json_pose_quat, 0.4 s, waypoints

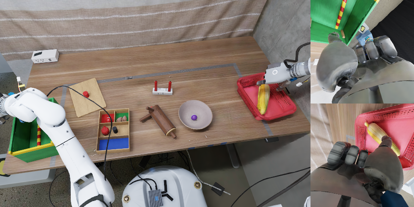R 533 -568 124, 29 -45 -84, -65 -74 17, 68, tips -58 -124 235, -55 -205 236, -20 -142 134, 1 -143 131, 21 -149 124. L 532 565 193, -1 14 -99, 11 98 14, 70, tips -74 126 220, -74 209 220, -32 149 122, -11 150 120, 9 156 113. Camera 68 86 850, 53 -10 -84, -18 -98 0
{"right": {"position": [0.533, -0.568, 0.124], "rotation": [0.173, 0.905, -0.319, 0.222], "gripper": 0.068, "thumb": [-0.058, -0.124, 0.235], "index": [-0.055, -0.205, 0.236], "middle": [-0.020, -0.142, 0.134], "ring": [0.001, -0.143, 0.131], "little": [0.021, -0.149, 0.124]}, "left": {"position": [0.532, 0.565, 0.193], "rotation": [0.011, -0.055, -0.996, -0.072], "gripper": 0.070, "thumb": [-0.074, 0.126, 0.220], "index": [-0.074, 0.209, 0.220], "middle": [-0.032, 0.149, 0.122], "ring": [-0.011, 0.150, 0.120], "little": [0.009, 0.156, 0.113]}}

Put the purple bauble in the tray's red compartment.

{"right": {"position": [0.533, -0.414, 0.148], "rotation": [0.115, 0.944, -0.224, 0.213], "gripper": 0.072, "index": [-0.055, -0.204, 0.236]}, "left": {"position": [0.532, 0.564, 0.193], "gripper": 0.072, "thumb": [-0.074, 0.127, 0.220], "index": [-0.074, 0.208, 0.220], "little": [0.009, 0.157, 0.113]}}
